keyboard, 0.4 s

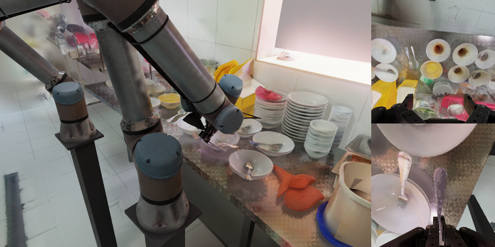R 87 503 810, -18 90 40, -69 17 -71, 6. L -260 128 1216, 34 88 33, -71 1 70, 88. Camera 598, 0 47 88, 100 0 0

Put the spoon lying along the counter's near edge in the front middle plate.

R> d3 r4 w3 e1 x6
